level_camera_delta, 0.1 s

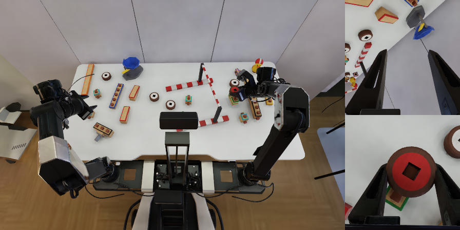R 300 783 553, -45 73 52, 77 2 64, 51. L -349 644 409, 16 73 66, -64 -43 64, 48. Camera 859, -2 88 47, 100 2 0

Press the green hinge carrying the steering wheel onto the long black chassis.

R546466473502507499459 L500500500500500500501
